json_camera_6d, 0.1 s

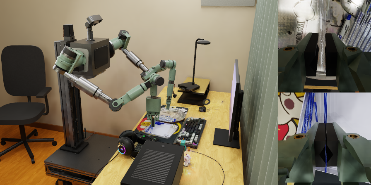R 94 216 1794, 0 94 34, 99 5 -15, 1. L 218 110 1999, -9 94 32, -19 30 -94, 8. Camera 859, 0 -94 -34
{"right": {"position": [0.094, 0.216, 1.794], "rotation": [0.154, -0.332, 0.931, 0.988, 0.052, -0.145], "gripper": 0.001}, "left": {"position": [0.218, 0.110, 1.999], "rotation": [0.978, 0.141, -0.154, -0.190, 0.297, -0.936], "gripper": 0.008}}

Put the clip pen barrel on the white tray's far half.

{"right": {"position": [0.091, 0.225, 1.801], "rotation": [0.136, -0.342, 0.930, 0.991, 0.047, -0.128], "gripper": 0.000}, "left": {"position": [0.225, 0.114, 1.959], "rotation": [0.990, 0.051, 0.130, 0.113, 0.260, -0.959], "gripper": 0.000}}
